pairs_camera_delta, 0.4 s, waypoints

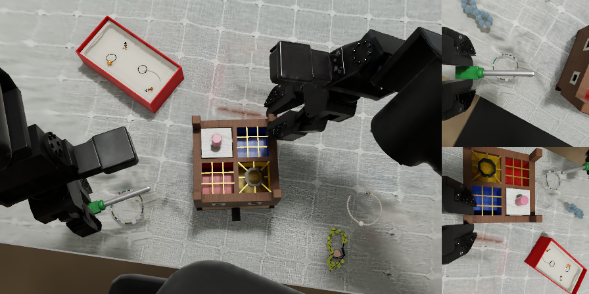R 86 -47 790, -49 24 84, -2 -96 26, 14. L -211 100 765, 9 34 94, 35 87 -35, 20. Camera 867, 0 -26 -97

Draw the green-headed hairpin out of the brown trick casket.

R: position x=+33 y=+21 z=-9 rotation rx=+0.1 ry=+4.1 rz=+17.2 grip=-14 | L: position x=+39 y=+64 z=-23 rotation rx=-7.0 ry=+0.8 rz=-11.9 grip=-20
